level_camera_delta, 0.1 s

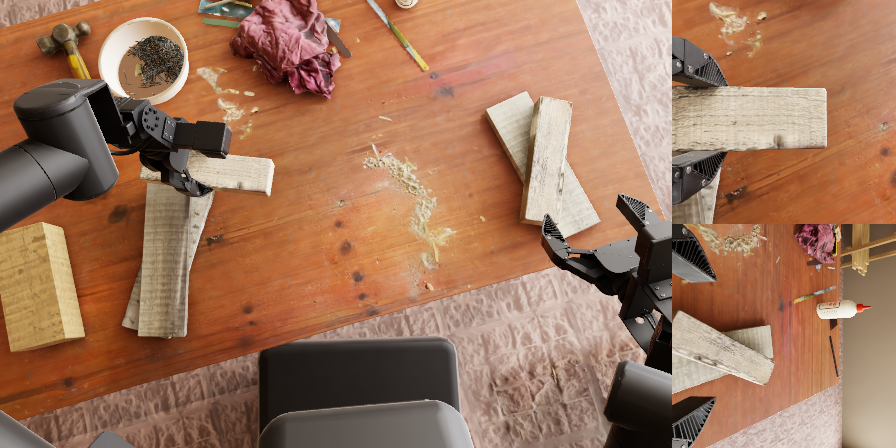R 341 778 169, -19 56 80, 97 -4 25, 108. L -267 868 249, 20 98 -3, -13 0 -99, 63. Camera 945, -4 98 17, 100 4 0

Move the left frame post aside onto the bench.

L518503531500484500459
